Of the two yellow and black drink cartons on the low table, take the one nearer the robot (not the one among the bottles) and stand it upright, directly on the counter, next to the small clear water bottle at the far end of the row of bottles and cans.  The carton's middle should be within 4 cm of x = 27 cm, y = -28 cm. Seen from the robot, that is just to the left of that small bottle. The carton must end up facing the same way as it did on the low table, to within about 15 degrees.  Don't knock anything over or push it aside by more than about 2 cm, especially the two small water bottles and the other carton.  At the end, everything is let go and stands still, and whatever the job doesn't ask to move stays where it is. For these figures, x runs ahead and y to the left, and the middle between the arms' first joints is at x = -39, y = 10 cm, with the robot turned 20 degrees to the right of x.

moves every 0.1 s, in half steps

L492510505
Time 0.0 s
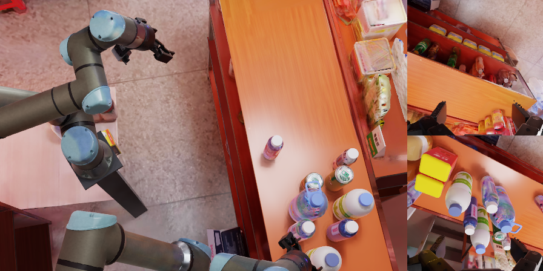C575 R572851262542587526445502584087 L472852417540588527444500583088

L485520510
L466542522500498500500
L452558530497496501500
L432586541495492501500
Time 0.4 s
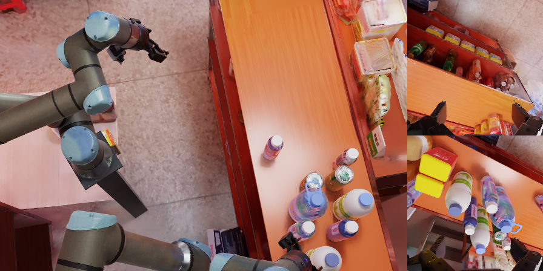C575 R572851262542587526445502584087 L466860421539588527442500582088

L421600544493488500500
L413616546492480502500
L409620544489476503500
L411626541485472505500
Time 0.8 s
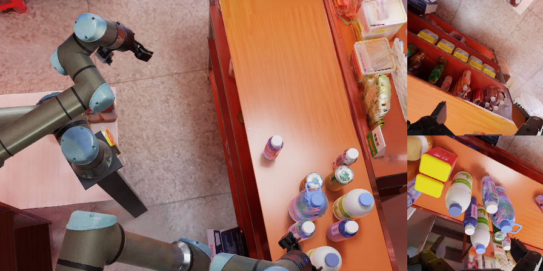C575 R572851262542587526445502584087 L451881429534590527433504574088

L410628538482468503500
L413630533481464505500
L413632530479460504500
L416634525478458506500
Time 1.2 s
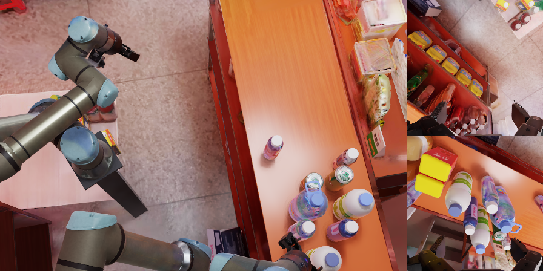C575 R572851262542587526445502584087 L435904435526594522418510556088

L417636523475456506500
L420638518475454506500
L421640516475454506500
L422640510475452506500
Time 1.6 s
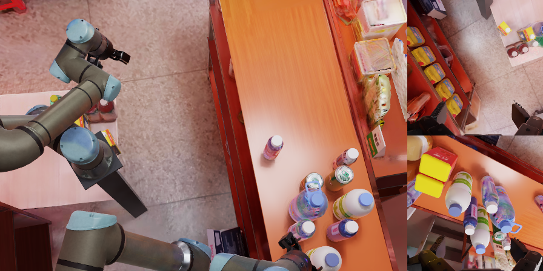C575 R572851262542587526445502584087 L421929438517597514405513529088

L423640508475452506500
L426642503475452506500
L427644501475454506500
L431646499475456506500
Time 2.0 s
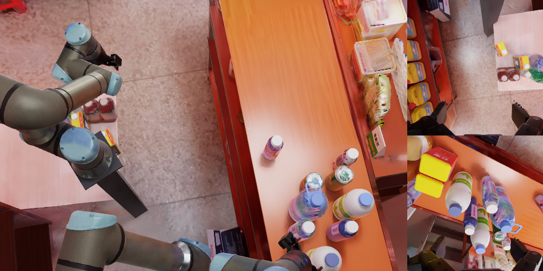C575 R572851262542587526445502584087 L407954439511599503401511499088

L433646495478458506500
L435646492478460506500
L437646489481462505500
L440648488482466503500
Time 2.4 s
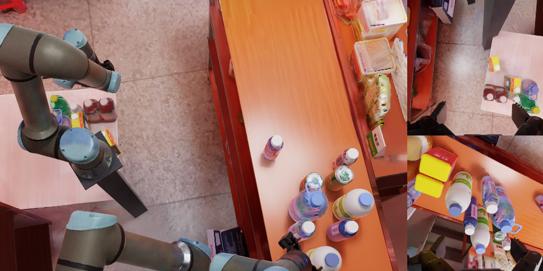C575 R572851262542587526445502584087 L396981438508599493404506473088

L444648485485470503500
L447650483486476504500
L450650478489480503500
L452652474492486502500
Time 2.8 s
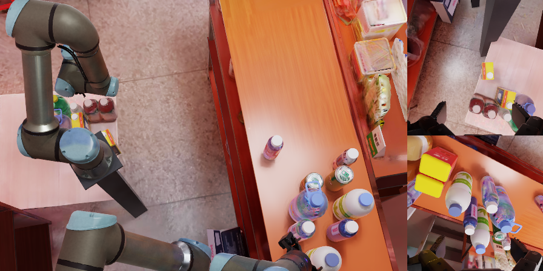C575 R572851262542587526445502584087 L387999435508599486409501459088

L455650474495490501500
L463640471
L468630472
L476606474
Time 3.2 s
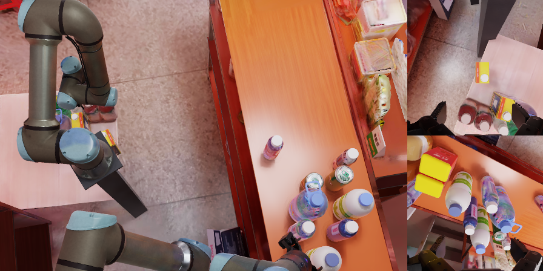C575 R572851262542587526445502584087 L380999430508598485410500456088

L480590479
L487560483
L491544488
L497520494
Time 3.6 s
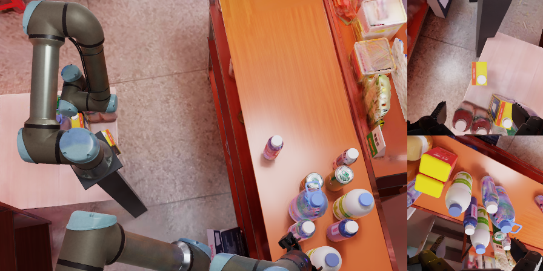C575 R572851262542587526445502584087 L378999428508598484410500456088

L497510498
hold
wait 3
L500512496
L501522494
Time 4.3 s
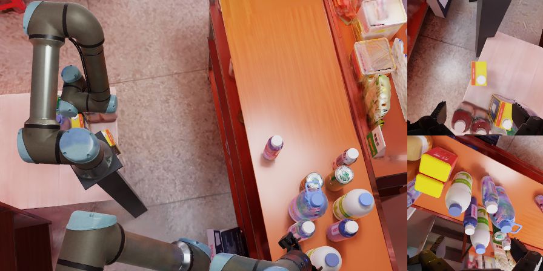C575 R572851262542587526445502584087 L378999427508598484410500456088

L503548488
L505566484
L508600475
L510618471
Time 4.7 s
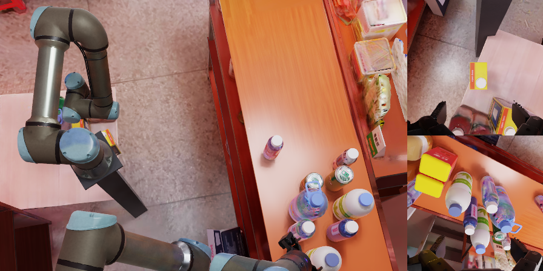C575 R572851262542587526445502584087 L378999424508598485410500456088

L510638467
L510640467
L509632468
L510618471
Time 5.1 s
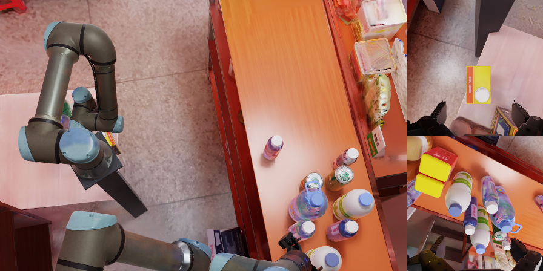C575 R572851262542587526445502584087 L380999418508598484410500456088

L508594479
L507578483
L505550491
L505536491
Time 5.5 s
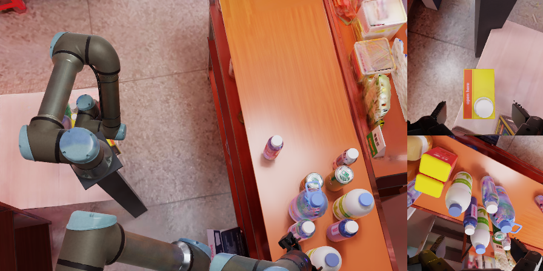C575 R572851262542587526445502584087 L381999416508599485410500456088

L502514497
L502508497
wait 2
L501508498
L501518498
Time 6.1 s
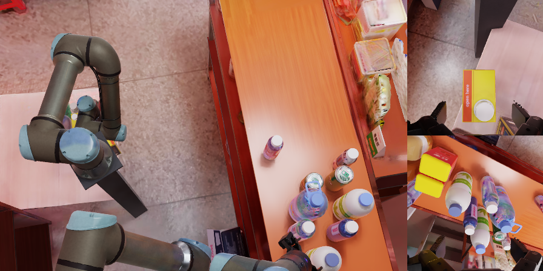C575 R572851262542587526445502584087 L381999415508598484410500456088

L503542495
L505558491
L505570487
L505568487
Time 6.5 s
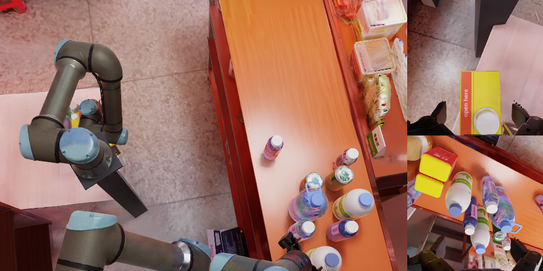C575 R572851262542587526445502584087 L381999414508599485410500456088

L504558489
L505548491
L503532495
L502522497
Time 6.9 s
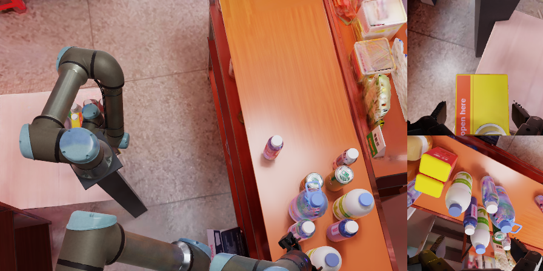C575 R572851262542587526445502584087 L382999413508598485410500456088

L501508498500500500460
L501500498500500500460
L503496499500500500460
L501492498500500500460
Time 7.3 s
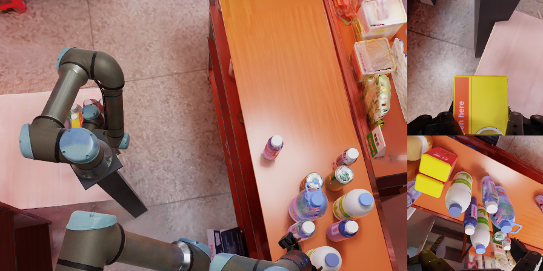C575 R572851262542587526445502584087 L382999412508598484410500456055

L501492503500500500460
L501490503500500500460
L501492505500500500460
L501492503500500500460
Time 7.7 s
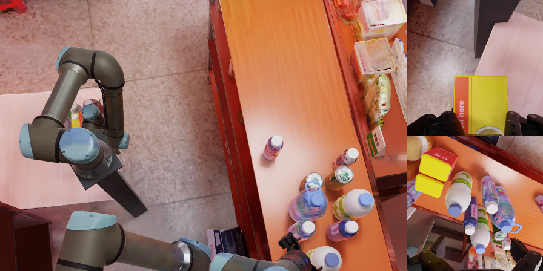C575 R572851262542587526445502584087 L382999412508598484410500456050

L501496505500500500460
L502496504501500498460
L501498505
L501498505
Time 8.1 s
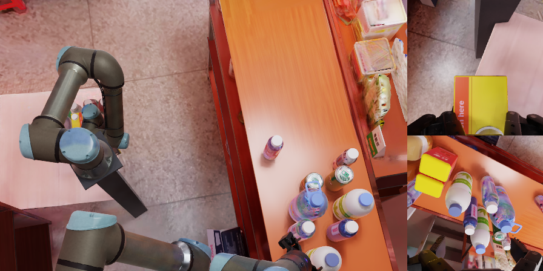C575 R572851262542587526445502584087 L382999412508598484410500456050

hold
L501498503
L501498503
L501498503
L501498503
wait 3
L499484502
L499470502
L502438501
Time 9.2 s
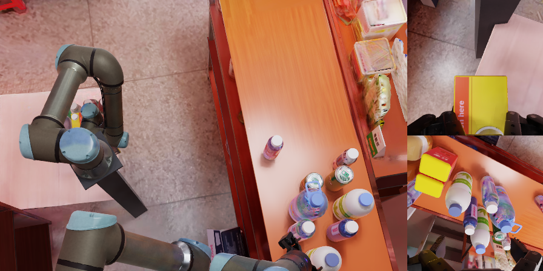C575 R572851262542587526445502584087 L382999412508598484410501456050

L502418501
L502382501
L503364506
L506348506
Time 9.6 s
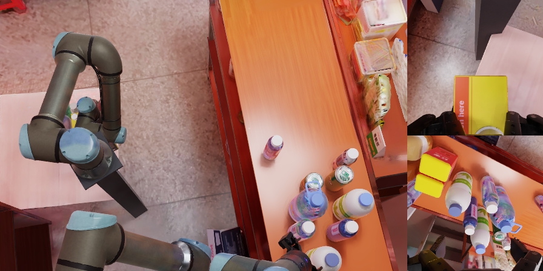C575 R572851262542587526445502584087 L382999413508598484410501456050

L508346510
L513344510
L517344515
L525346517
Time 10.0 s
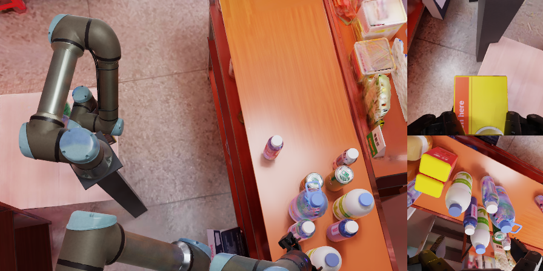C575 R572851262542587526445502584087 L385999414508598484410501456050

L530348520
L540352523
L547354527
L558358532
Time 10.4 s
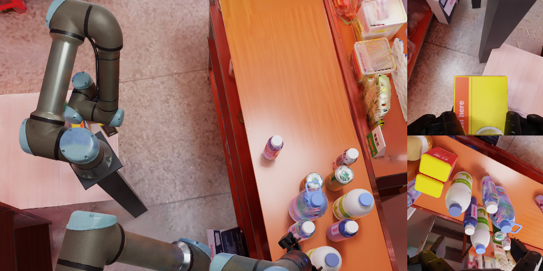C575 R572851262542587526445502584087 L392999419508598484410501456050

L562358532
L569362533
L570364534
L575366535
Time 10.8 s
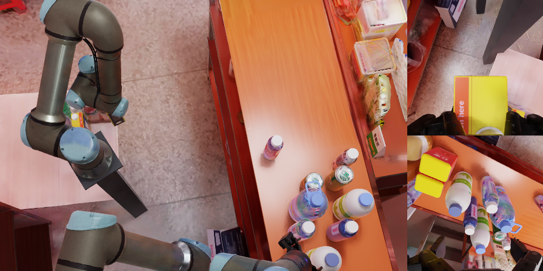C575 R572851262542587526445502584087 L404999425508598484410501456050

L577366534
L579366531
L579368531
L581366529
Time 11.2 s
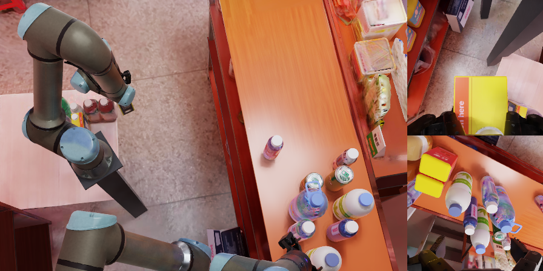C575 R572851262542587526445502584087 L417986430508598484410500456050

L581366529
L581364524
L579364523
L577360515
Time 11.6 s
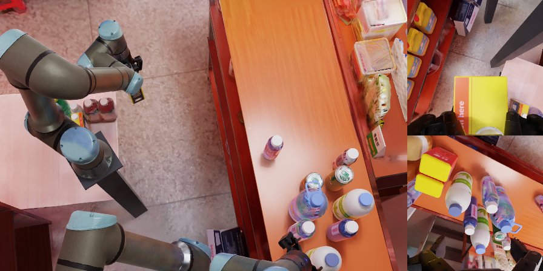C575 R572851262542587526445502584087 L431961434508598484410500456050

L575360511
L574358504
L573358501
L577358495
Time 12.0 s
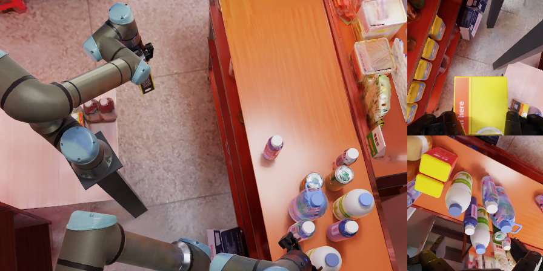C575 R572851262542587526445502584087 L444936434508598484410500456050

L578362490
L586368483
L591372479
L606384470
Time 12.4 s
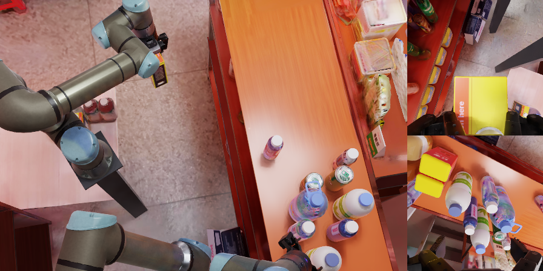C575 R572851262542587526445502584087 L459913431508598484410500456050

L614394465
L628416459
L635430459
L644454452
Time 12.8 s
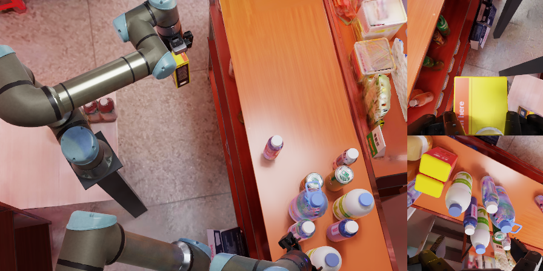C575 R572851262542587526445502584087 L482898424508598484410501456050

L647466452
L650482449
L652490450
L652500448
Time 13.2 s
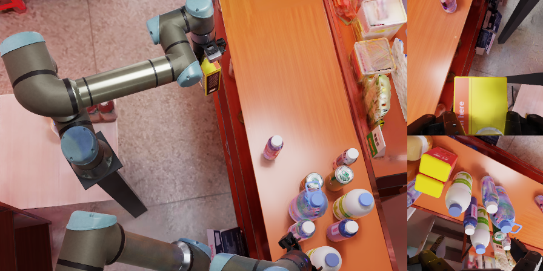C575 R572851262542587526445502584087 L508895415508598484410501456050

L652504448
L651510445
L651512445
L648516441
